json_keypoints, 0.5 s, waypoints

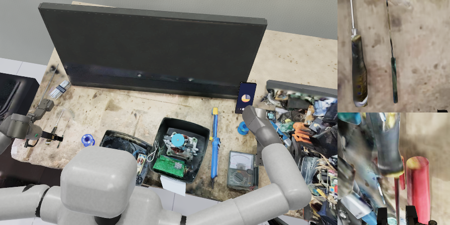R 469 -525 65, 14 -49 -86, 11 87 -47, 18. L 290 392 95, 29 -2 -96, -3 -100 1, 72. Camera -110 -185 1237, 47 10 -88, 20 -98 0
{"right": {"points": [452.1, -467.2, 168.1, 466.8, -542.2, 73.7, 471.0, -508.7, 55.5]}, "left": {"points": [254.8, 394.0, 209.7, 288.0, 346.3, 95.1, 291.1, 438.0, 94.6]}}

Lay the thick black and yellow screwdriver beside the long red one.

{"right": {"points": [455.5, -475.1, 150.4, 470.1, -550.0, 55.9, 474.2, -517.3, 38.1]}, "left": {"points": [254.9, 394.1, 209.7, 288.0, 346.0, 95.1, 291.1, 438.3, 94.5]}}
